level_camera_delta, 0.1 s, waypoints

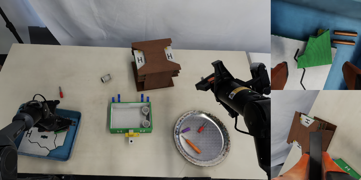R 247 480 278, -4 70 71, 44 65 -62, 14. L -325 831 234, 0 100 0, 100 0 7, 71. Camera 878, 2 89 46, 100 -2 0

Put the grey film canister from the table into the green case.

R500500500500499500486 L501470502500500500501
